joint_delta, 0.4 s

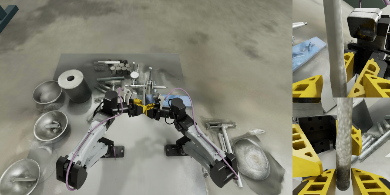R joints 29 41 26 3 -45 20, 174 -3 240, 27 95 -16, 82 -31 -49, 19. L joints -22 47 36 -9 52 -15, 186 12 263, 23 -95 -20, -81 -31 51, 48. Camera -193 20 969, 52 -3 -85, -3 -100 2

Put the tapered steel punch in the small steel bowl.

R498500501495501500481 L494507499551481483499
